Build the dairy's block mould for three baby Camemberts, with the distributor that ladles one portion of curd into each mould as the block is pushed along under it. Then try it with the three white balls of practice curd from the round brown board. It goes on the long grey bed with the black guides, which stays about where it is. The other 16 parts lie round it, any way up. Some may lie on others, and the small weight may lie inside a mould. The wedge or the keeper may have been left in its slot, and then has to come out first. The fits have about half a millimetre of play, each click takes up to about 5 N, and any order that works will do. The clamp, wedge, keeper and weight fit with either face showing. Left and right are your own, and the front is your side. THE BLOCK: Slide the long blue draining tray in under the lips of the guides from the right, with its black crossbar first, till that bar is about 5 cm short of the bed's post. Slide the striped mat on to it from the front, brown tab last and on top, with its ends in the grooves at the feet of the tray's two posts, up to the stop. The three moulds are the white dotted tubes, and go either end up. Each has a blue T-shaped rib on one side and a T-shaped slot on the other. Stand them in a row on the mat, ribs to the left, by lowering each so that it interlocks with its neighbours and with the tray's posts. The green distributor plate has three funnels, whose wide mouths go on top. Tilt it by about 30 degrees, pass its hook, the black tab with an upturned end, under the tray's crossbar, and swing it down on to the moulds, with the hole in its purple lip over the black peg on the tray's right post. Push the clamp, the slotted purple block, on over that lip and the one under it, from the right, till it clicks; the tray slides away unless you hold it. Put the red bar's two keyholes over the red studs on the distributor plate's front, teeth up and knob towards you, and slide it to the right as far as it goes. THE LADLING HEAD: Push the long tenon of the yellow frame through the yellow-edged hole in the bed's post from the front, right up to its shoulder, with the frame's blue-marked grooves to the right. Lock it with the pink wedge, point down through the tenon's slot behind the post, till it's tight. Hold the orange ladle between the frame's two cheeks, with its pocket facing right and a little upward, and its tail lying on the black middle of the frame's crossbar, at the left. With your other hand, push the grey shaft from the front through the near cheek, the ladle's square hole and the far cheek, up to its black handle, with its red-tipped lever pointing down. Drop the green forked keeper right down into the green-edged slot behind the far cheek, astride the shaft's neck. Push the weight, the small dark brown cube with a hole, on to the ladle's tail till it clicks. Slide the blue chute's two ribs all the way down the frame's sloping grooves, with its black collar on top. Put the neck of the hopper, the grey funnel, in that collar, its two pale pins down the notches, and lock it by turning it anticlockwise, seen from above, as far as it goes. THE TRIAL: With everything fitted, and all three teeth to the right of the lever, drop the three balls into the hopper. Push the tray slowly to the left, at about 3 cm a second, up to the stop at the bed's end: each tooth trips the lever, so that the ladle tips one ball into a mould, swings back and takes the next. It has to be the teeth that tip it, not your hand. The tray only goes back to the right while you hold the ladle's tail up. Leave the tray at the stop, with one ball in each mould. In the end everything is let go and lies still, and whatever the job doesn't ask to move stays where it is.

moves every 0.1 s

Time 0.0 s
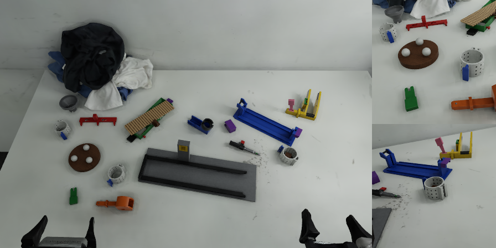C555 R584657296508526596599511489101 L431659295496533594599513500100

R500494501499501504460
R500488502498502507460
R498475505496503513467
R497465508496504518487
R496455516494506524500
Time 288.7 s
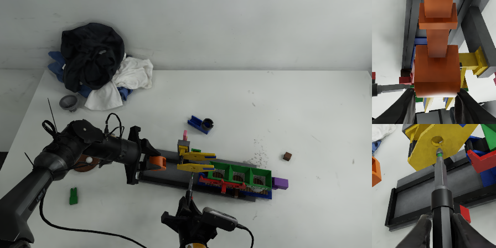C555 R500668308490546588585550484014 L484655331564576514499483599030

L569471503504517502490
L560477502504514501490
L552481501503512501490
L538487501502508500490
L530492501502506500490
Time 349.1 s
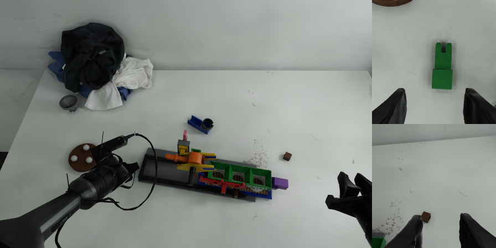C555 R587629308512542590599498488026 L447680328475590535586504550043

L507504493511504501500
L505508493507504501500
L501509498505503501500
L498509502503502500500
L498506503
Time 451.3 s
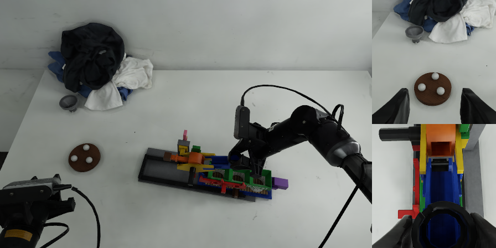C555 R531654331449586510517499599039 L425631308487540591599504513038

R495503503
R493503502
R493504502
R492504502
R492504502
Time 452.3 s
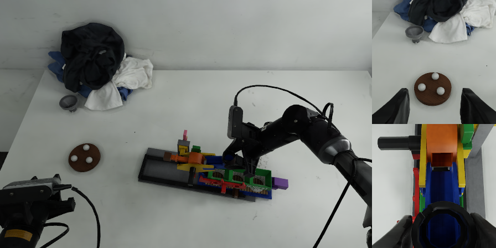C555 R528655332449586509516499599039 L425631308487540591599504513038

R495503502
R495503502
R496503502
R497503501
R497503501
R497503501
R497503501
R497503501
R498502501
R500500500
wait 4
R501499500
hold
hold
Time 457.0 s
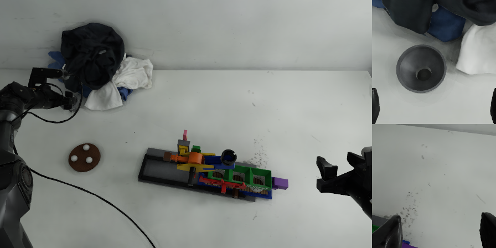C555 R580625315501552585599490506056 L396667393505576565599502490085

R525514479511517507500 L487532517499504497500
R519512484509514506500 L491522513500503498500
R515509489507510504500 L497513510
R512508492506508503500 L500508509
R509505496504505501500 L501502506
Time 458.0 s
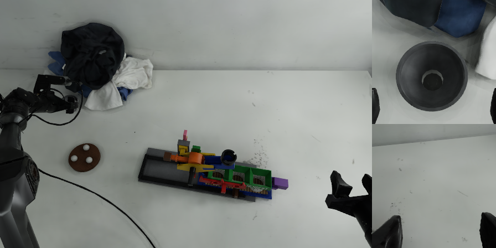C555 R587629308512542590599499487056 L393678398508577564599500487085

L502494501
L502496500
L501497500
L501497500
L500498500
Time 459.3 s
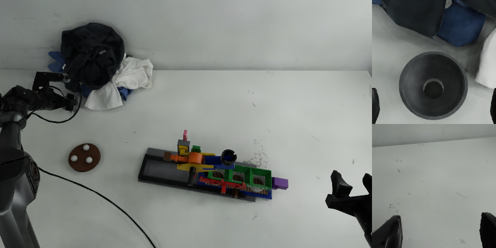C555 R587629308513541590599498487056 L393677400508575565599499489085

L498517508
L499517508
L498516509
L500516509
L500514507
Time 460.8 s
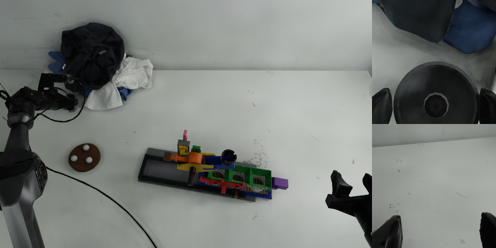C555 R587629308513541590599498487056 L392683405507576565599499490065

L500505499499500500490
L500505499
L500504499
L500504499
L500504499
L500504499
L500504499
L500503500
L500503500
L500503500
L500503499
L500503499
L500503499
L500503499
L500502499
L500502499
L500502499
L500502499
L500502499
L500502500500500500521
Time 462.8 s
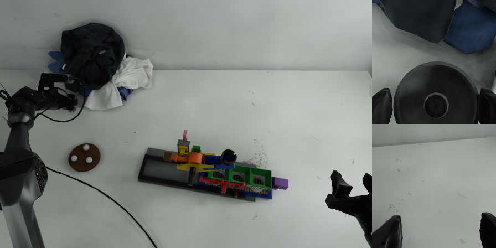C555 R587629308513541590599498487056 L392683405507576565600499490068

L500502500500500500521
L500501500500500500515
L499488503
L499478506505500502500
L499478506505500501500
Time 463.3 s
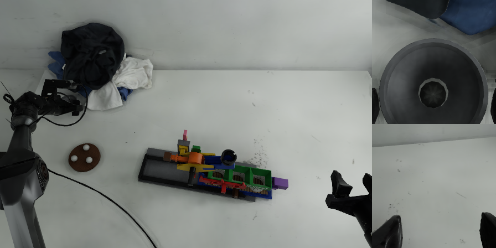C555 R587629308513541590599498487056 L392689403508578562599498490085

L499481505504499501500
L499486504503499501500
L500493503
L500498501
hold
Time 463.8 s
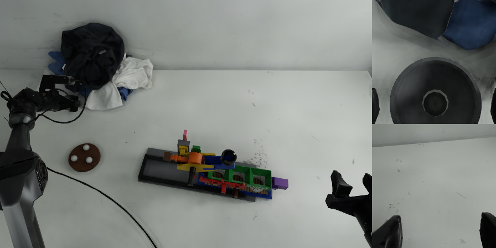C555 R587629308513541590599498487056 L392684405507576564599499490085

hold
L498496497
L497492495501500500500
L496489491
L497490489
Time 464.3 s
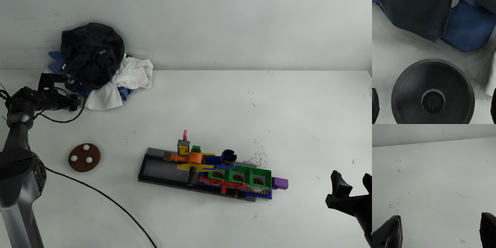C555 R587629308513541590599498487056 L393681404507576565599500490085

L496490488
L495490487
L494490486499499500500
L494491486
L495495490
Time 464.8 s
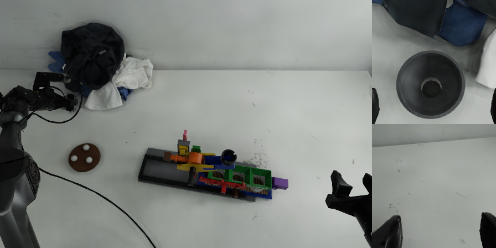C555 R587629308513541590599498487056 L393676400507576565599500490085

L495499493
L495502496
L495503497
L495503497
L495503497
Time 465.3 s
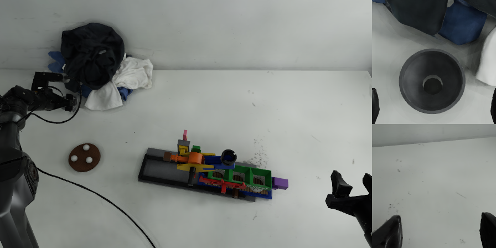C555 R587629308513541590599498487056 L392675399506576565600500490085

L496503498
L498502499
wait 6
L502504501499501499500
L503507502
L503510504
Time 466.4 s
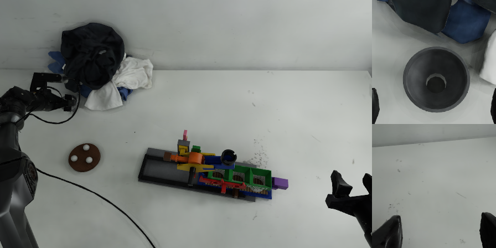C555 R587629308513541590599498487056 L391676399507576565600500490085

L503512504498501499500
L503512506
L504512508
L504512508
L504513508
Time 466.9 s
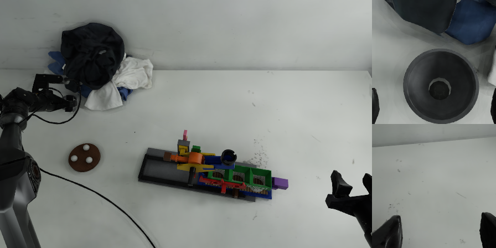C555 R587629308513541590599498487056 L390680401507576565600499490085

L505513508
L506513509
L506511508
L506510506
L505508504
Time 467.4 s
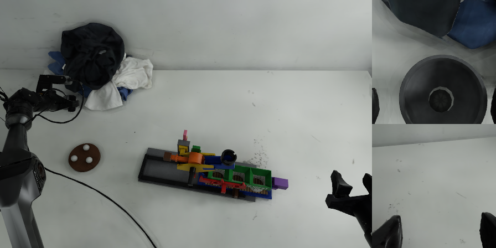C555 R587629308513541590599498487056 L391684404507576565600499490085

L505506502
L505504501
L505503501
L505503501499501500469
L505503500499501500469
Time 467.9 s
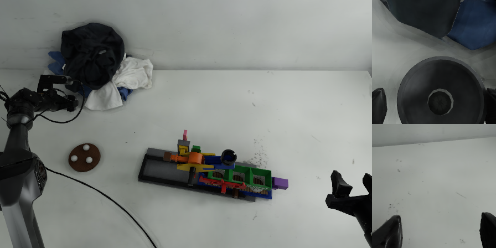C555 R587629308513541590599498487056 L391684405507576565600499490069

L504503500499501500481
L503503500499500500490
L502503500499500500490
L502503500499500500490
L501502499
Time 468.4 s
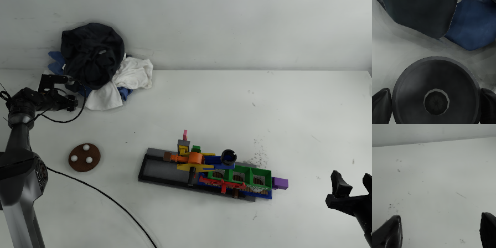C555 R587629308513541590599498487056 L392684405507576564599499490065

L501502499
L501502499
L501502499
L501502499
L500502499
L501502499
L501502499
L500502499
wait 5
L499489500
L497478501501499501490
L502467498501500500490
L507457498501501500490
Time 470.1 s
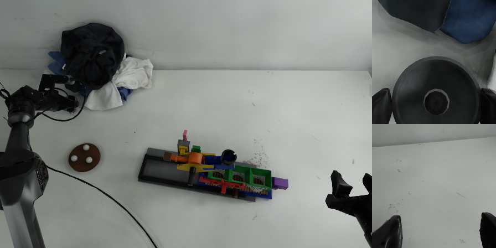C555 R587629308513541590599498487056 L393684403508579561599498490065

L528457490499505499490
L548459482497508499490
L564463478497511499490
L571467477497513499490
L572466479499515500490
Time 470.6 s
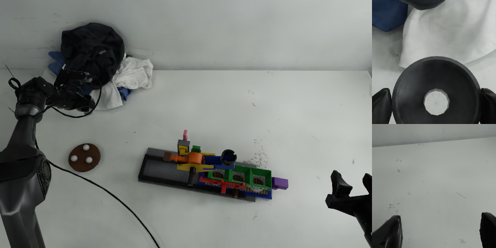C555 R587629308513541590599498487056 L415674394519584550597492477065

L571463481501516501490
L571461484504517501490
L571460485505517501490
L571461484506518501490
L572461482506518500490
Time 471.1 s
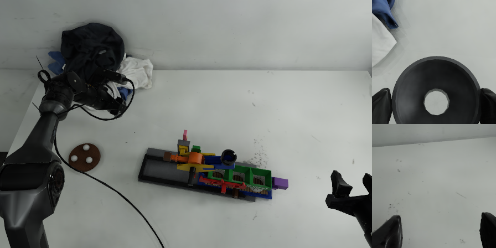C555 R587629308513541590599498487056 L446665385530585543588493454065

L571461479506519500490
L571461477506519499490
L570461473507519499490
L569461470507519498490
L567461467507519498490
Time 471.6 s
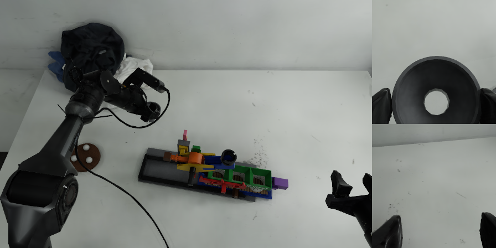C555 R587629308513541590599498487056 L475655373540584535572494431065

L566462464507519497490
L564463459506519497490
L562463456506520497490
L560464453506520497490
L558464451507521497490
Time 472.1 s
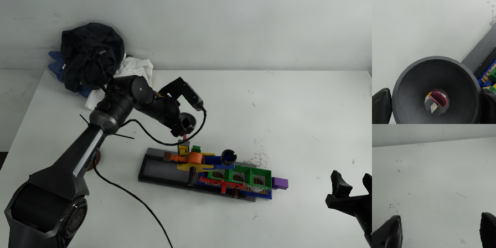C555 R587629308513541590599498487056 L501646354550583525550496413065

L558466450507521496490
L558467449506521495490
L554471454506520495490
L550474460506518495490
L540477473506514495490
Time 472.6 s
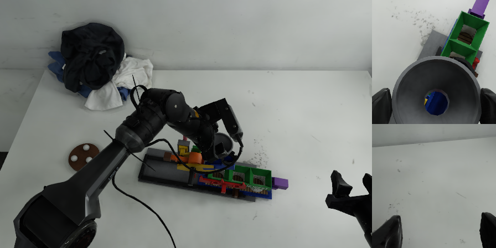C555 R587629308513541590599498487056 L521641335555582513524499403065

L531481483506510495490
L529486485504507493490
L528490485502506492490
L527490485501505491490
L525490485500504492490
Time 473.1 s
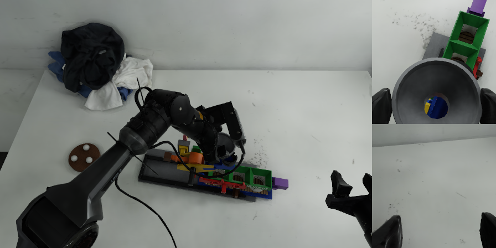C555 R587629308513541590599498487056 L523641335555582515518506402065

L524490485499503492490
L523490485498503493490
L523490485498503493490
L522490485498503493490
L522490485498503493490
L522490485498503493490
L518490488498502494490
L514489490498502495490
L513489491498501495490
L513487491498501495490
L513484491498501495490
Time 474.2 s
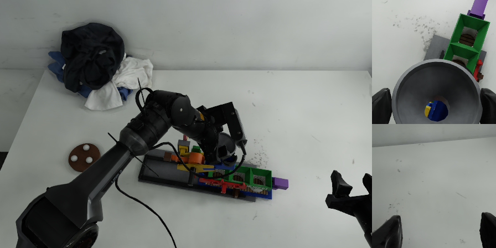C555 R587629308513541590599498487056 L523641335556582515518506402065

L512483492498501495490
L512481492499501495490
L511481494499501495490
L507481499500500496490
L503483503501499496490
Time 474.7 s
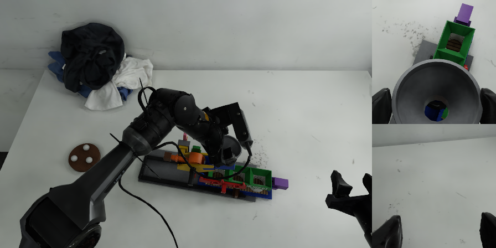C555 R587629308513541590599498487056 L526638331557582511516502401065

L502485504502499496490
L502487505502499496490
L503487505502499496490
L502487505502499496490
L502487505502499496490
L502489504502499497490
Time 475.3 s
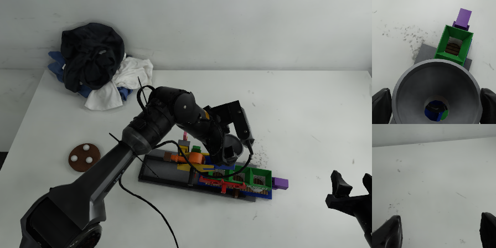C555 R587629308513541590599498487056 L527637331558581511516502401065

L501492503
L500495503
L500497502
L499498502
hold
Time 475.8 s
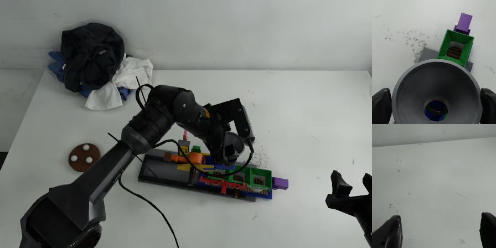C555 R587629308513541590599498487056 L527635332559580512516503401065

hold
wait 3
L503499499500500498490
L505498497500501497490
L507497495500501495490
L508497493500502495490
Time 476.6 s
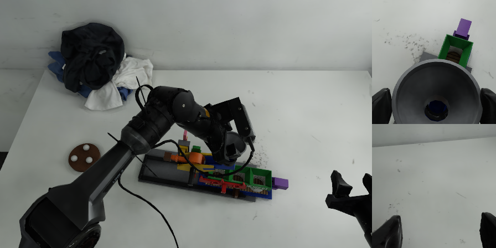C555 R587629308513541590599498487056 L528635332562578512517501401065

L508496493500502495490
L508496493501502495490
L508496493501502495490
L508496493501502495490
L507498494501503494490
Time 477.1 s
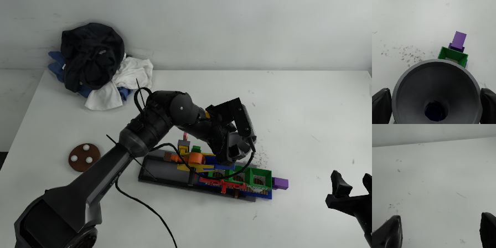C555 R587629308513541590599498487056 L531634331567573511517500401065

L506500494501503492490
L505501495501502491490
L505501496502502490490
L504500499502501490490
L503500499502501490490
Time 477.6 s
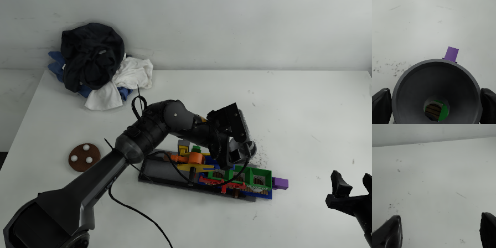C555 R587629308513541590599498487056 L533635329576564510514498401065

L502502499502501493490
L501504499502501497490
L500505499
L500506499
L500505498
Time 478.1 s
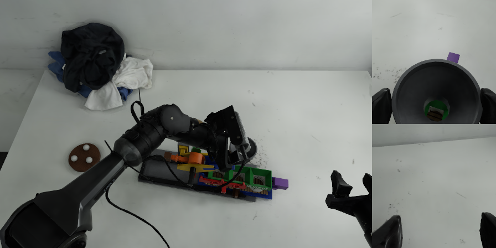C555 R587629308513541590599498487056 L534636329579561511514499401065

L500503498
L500502498
L500502497
L500501497
L500501497
L500500498
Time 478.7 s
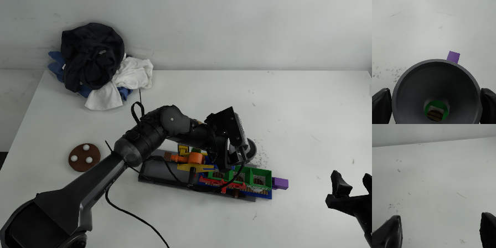C555 R587629308513541590599498487056 L534637329579561511514499401065

hold
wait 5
L502499498499500499490
L504498496
L506496495499500498490
L506497496
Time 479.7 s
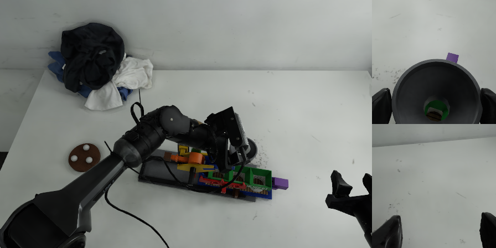C555 R588629308513541590599498487056 L534636329579560511514499401065

L503499498
L499502500500500500490
L498503501
L496503502501499502490
L495503503
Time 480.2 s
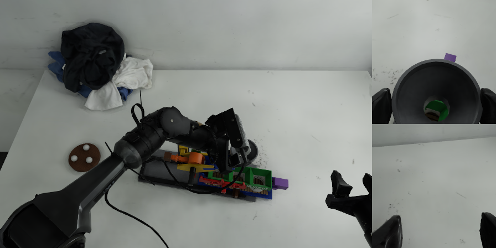C555 R588629308513541590599498487056 L534636328580560510514498401065

L495503503
L494504504501499502490
L493505506501499503490
L494504506501499503490
L495504505
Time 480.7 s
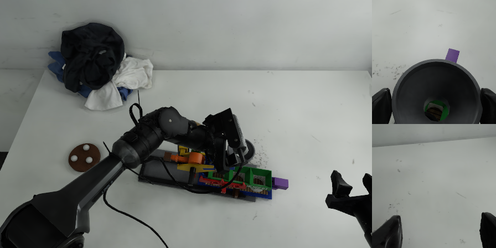C555 R588629308513541590599498487056 L532637329578561511514500401065

L497504503
L498505502
L499506502
L499506502
L499506503
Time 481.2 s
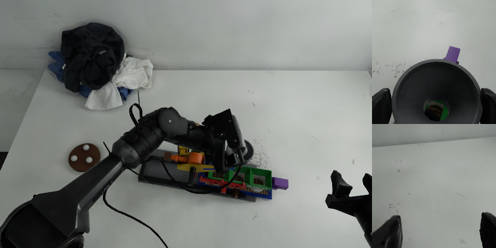C555 R588629308513541590599498487056 L532638329578562511514500401065

L499506503
L499507503
L499507502
L499507502
L500507503
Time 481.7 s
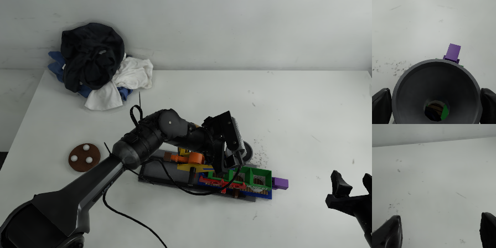C555 R588629308513541590599498487056 L532640329578562511514500401065

L500506503
L500506503
L500508502
L500509502
L500509503
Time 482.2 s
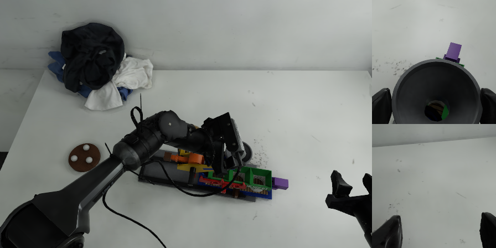C555 R588629308513541590599498487056 L532641329578562511514500401065

L500508503
L500508502
L500509503
L500510503
L499510502
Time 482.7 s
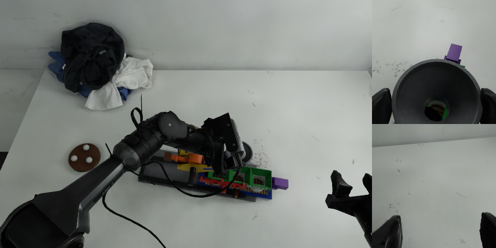C555 R588629308513541590599498487056 L532641329578561512514501401065

L499509502
L499509502
L499509502
L499510502
L499509502
L499508502
L500500500500500500490
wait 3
L499499501
L498497501
L497497502
L496497503500499501490
L495497503
L495497503
